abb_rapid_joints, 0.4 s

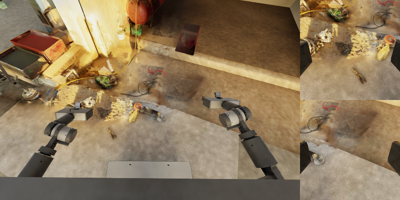R joints 111 -91 73 76 -10 -53 -158, 613 -386 574, 72 0 -70, 0 -100 0, 86. L joints -77 -91 104 -101 21 45 -21, 560 414 533, 73 4 -68, 2 -100 -4, 86. Torso joints 411. Base. Camera 150 -2 1244, 56 0 -83, 1 -100 0
T_ROB_R: MoveAbsJ [110.8,-91.0,72.6,76.2,-10.3,-53.0,-158.3], vmax, fine, tool0;
T_ROB_R: g_MoveTo 86.0;
T_ROB_L: MoveAbsJ [-77.5,-90.8,104.2,-101.3,21.3,45.1,-21.1], vmax, fine, tool0;
T_ROB_L: g_MoveTo 86.0;
Set_torso [411.0];
Set_base [0.0,0.0,0.0];

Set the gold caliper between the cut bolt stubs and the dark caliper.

Set_base [19.8,-2.8,-1.9];
